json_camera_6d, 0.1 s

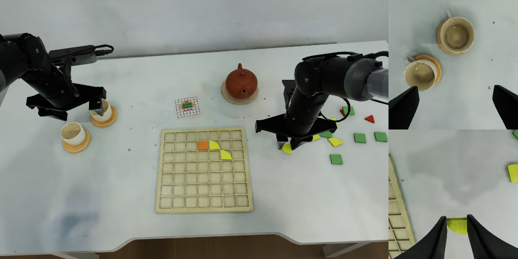R 214 32 643, 2 56 83, 100 1 -3, 24. L -264 -41 652, 8 38 92, 99 -13 -4, 83. Camera 630, -7 -53 -84
{"right": {"position": [0.214, 0.032, 0.643], "rotation": [0.025, -0.830, 0.558, 0.999, 0.008, -0.033], "gripper": 0.024}, "left": {"position": [-0.264, -0.041, 0.652], "rotation": [-0.101, -0.917, 0.386, 0.991, -0.125, -0.038], "gripper": 0.083}}

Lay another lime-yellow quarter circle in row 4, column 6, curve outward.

{"right": {"position": [0.167, 0.039, 0.638], "rotation": [-0.473, -0.748, 0.466, 0.881, -0.409, 0.238], "gripper": 0.012}, "left": {"position": [-0.264, -0.041, 0.652], "rotation": [-0.103, -0.917, 0.386, 0.991, -0.127, -0.039], "gripper": 0.084}}
